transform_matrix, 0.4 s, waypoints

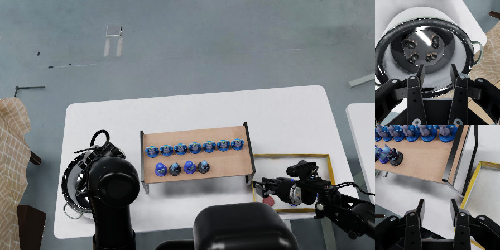R 318 -172 196, 41 53 -74, 38 -84 -39, 42. L 304 384 200, -1 29 -96, -76 63 19, 45. Camera 10 48 1278, 44 3 -90, 1 -100 -2
right matrix: 0.829 0.377 0.412 0.318 0.122 -0.842 0.526 -0.172 0.545 -0.386 -0.744 0.196; gripper: 0.042
left matrix: -0.655 -0.756 -0.009 0.304 -0.726 0.625 0.286 0.384 -0.211 0.194 -0.958 0.200; gripper: 0.045

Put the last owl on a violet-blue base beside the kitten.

right matrix: 0.923 0.096 0.373 0.317 -0.063 -0.918 0.392 -0.222 0.380 -0.385 -0.841 0.170; gripper: 0.043
left matrix: -0.656 -0.754 -0.006 0.304 -0.723 0.627 0.289 0.384 -0.214 0.194 -0.957 0.200
